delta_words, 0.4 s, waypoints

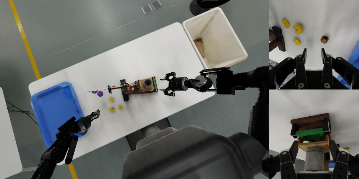R 170 835 130, -60 80 8, -9 3 -100, 62. L -242 846 -44, 22 89 41, -85 38 -37, 41. Camera 926, 0 99 12, 100 0 0

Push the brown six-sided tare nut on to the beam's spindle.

R right 0 open 1 L left 6 down 24 near 12 cw 18 tipleft 23 open 1
